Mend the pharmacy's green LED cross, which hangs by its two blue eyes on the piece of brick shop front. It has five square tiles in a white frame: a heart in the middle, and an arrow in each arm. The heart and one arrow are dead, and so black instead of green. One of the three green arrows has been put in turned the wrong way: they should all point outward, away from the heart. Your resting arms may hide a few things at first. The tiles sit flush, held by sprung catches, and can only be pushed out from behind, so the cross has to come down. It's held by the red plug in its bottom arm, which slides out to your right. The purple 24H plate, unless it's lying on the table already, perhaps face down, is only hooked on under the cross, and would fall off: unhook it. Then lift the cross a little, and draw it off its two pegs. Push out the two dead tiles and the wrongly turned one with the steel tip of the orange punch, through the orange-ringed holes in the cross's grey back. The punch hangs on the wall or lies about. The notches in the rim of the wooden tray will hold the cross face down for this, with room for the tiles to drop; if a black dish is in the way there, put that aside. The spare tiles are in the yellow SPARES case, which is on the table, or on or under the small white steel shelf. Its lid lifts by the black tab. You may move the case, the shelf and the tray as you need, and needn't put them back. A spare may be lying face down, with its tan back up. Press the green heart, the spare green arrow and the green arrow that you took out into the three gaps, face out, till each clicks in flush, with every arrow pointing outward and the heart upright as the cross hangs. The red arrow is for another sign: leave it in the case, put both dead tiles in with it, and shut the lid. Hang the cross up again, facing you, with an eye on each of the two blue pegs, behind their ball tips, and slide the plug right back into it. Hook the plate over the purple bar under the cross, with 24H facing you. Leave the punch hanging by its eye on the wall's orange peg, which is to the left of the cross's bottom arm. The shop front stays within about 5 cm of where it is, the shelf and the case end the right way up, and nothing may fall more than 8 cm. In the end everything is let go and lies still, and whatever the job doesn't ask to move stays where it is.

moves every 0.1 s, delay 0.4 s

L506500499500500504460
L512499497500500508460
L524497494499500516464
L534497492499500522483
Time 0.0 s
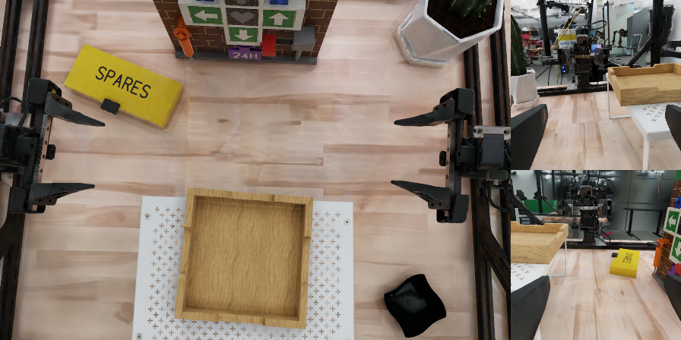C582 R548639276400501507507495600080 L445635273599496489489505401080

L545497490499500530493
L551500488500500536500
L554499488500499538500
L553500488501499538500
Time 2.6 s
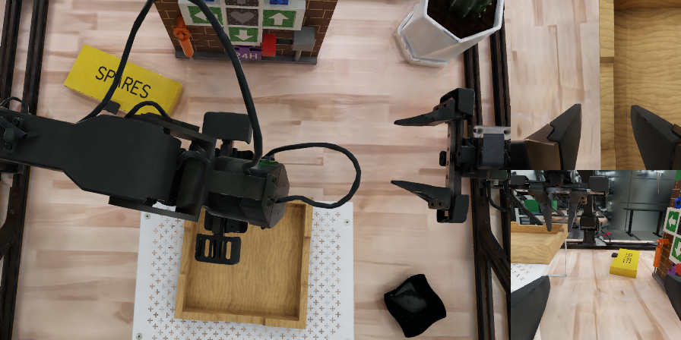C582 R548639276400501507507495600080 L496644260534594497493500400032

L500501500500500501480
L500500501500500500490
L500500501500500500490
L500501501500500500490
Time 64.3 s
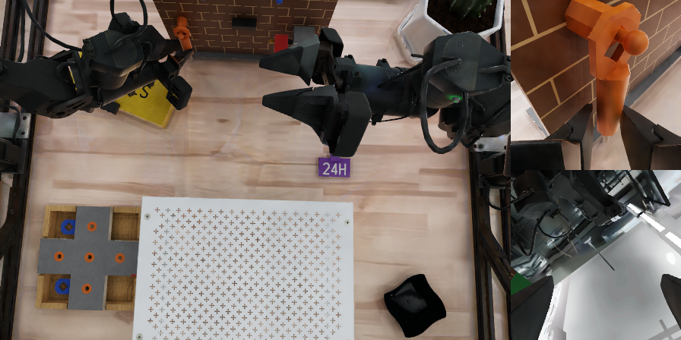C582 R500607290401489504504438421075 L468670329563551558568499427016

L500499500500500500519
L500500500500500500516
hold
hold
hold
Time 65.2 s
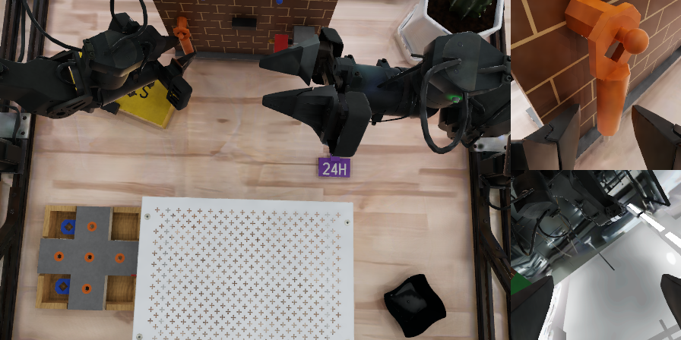C582 R500607290401489504504438421075 L467670329563551558568499427033

L481486482
L476489479496496503508
L474495477492493505508
L466501472487488507506
L459505467485485510500
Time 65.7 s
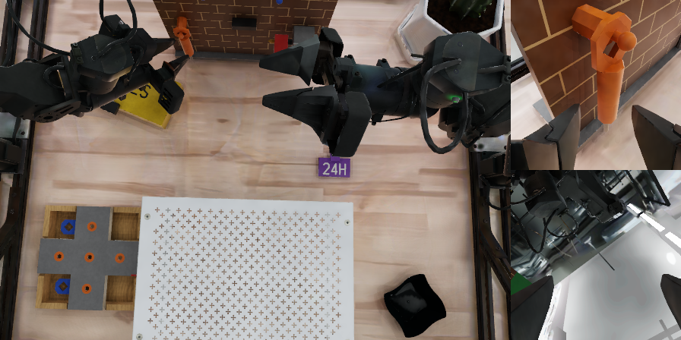C582 R500607290401489504504438421075 L463666325563551558568500426033

L453510464483482511500
L451514462483482511500
L457513466485485510500
L463510471487487509500
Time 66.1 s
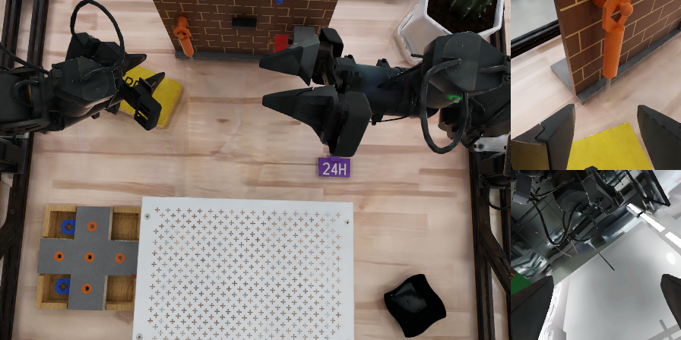C582 R500607290401489504504438421075 L449665314548565558578498438041

L475506481491491506500
L484504487494494503500
L493502495497497501500
L498500498
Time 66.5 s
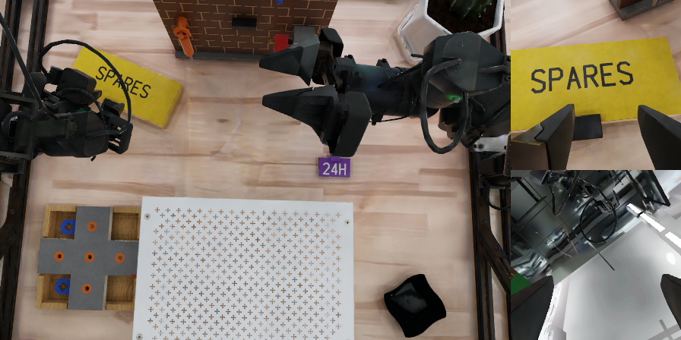C582 R500607290401489504504438421075 L431670301525582552590500457041

hold
hold
hold
hold
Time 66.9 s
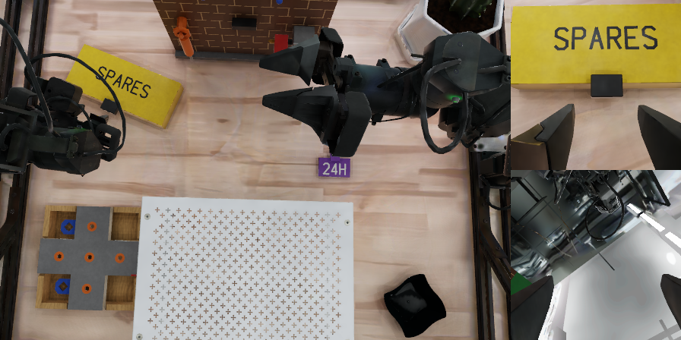C582 R500607290401489504504438421075 L427671298519585549593500463041

L502504502500501500495
L503508504500501500495
L504514507
L504517509499500500500
L503516509
L502514508
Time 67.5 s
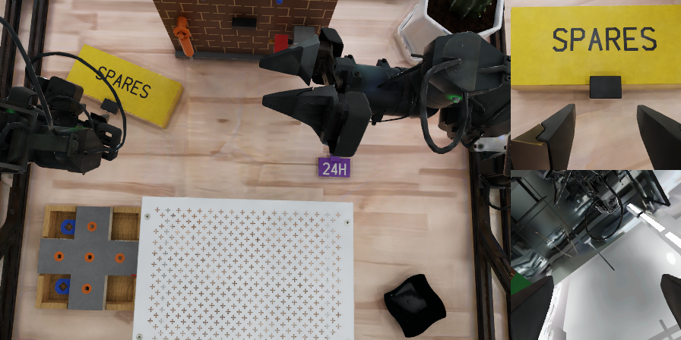C582 R500607290401489504504438421075 L428672299520585549592500462038

L503511506
L502510505
L500506503500500501495
L500502501500500500495
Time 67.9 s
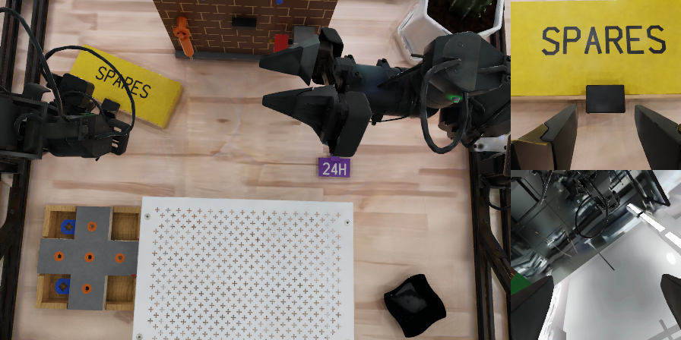C582 R500607290401489504504438421075 L429678302520585548592499462037

L499501500500500500495
L500501499500500500495
L499500500500500500495
L500500500500500500495
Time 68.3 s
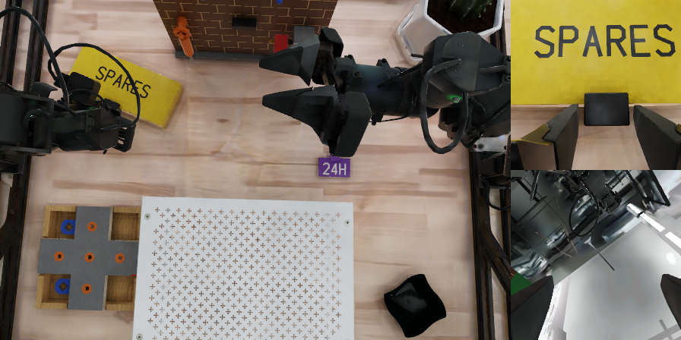C582 R500607290401489504504438421075 L430680303520586548592500462033

L500501500500500501495
L500500500500500500495
L500500500500500500509
hold
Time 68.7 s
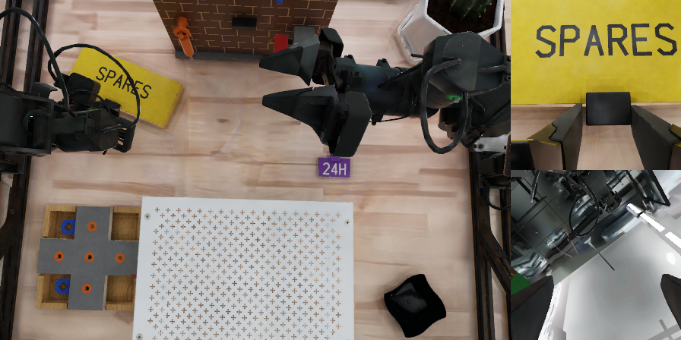C582 R500607290401489504504438421075 L430680303520586548592499462030

hold
hold
hold
hold
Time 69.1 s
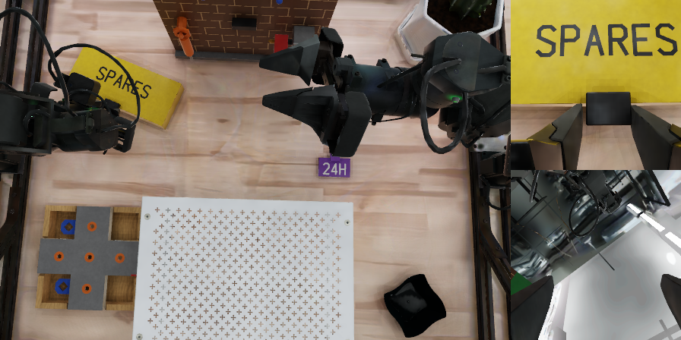C582 R500607290401489504504438421075 L430680303520586548592500462030

L500494501503500499500
L501488502506500497500
L501479505511500495500
L502472508515499494500
L504469512517499494500
L505470515516499493500
L506473518516500493500
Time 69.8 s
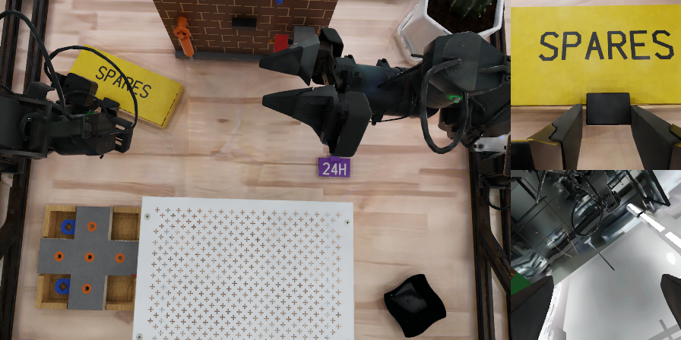C582 R500607290401489504504438421075 L430676304523581554592499461030

L507475520517500494500
L508479523514499495500
L508481525512499496500
L508486526499500501500
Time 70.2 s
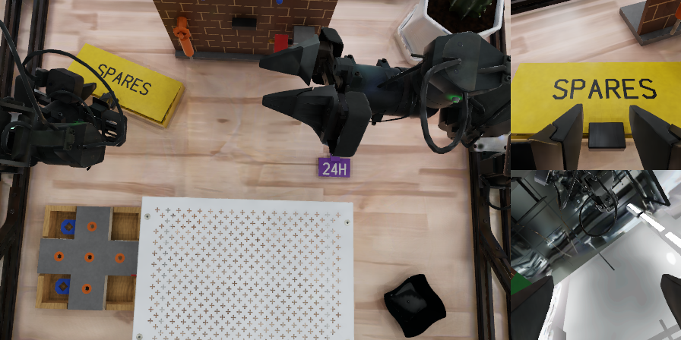C582 R500607290401489504504438421075 L432665309530564570592499462029

L509489526487501505500
L510494525477501509500
L510498524474501510500
L508500521476501509500
